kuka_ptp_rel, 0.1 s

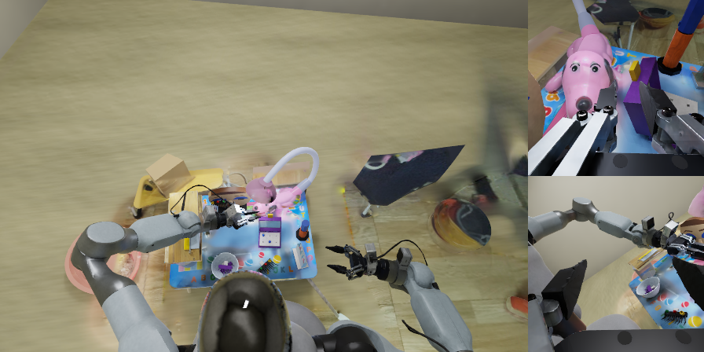R joints -115 28 57 103 79 -4 -80, 261 -242 289, 27 96 11, 81 -17 -56, 82. L joints -27 -53 107 -84 -84 -27 22, 495 -19 98, 22 -89 -40, -96 -26 6, 22. Camera 42 -32 1288, 47 -2 -88, -7 -100 -1

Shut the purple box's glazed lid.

L: PTP_REL {A1 0.34, A2 -0.51, A3 -0.14, A4 0.98, A5 0.06, A6 -0.41, A7 1.10}
L: GRIP(22.1)
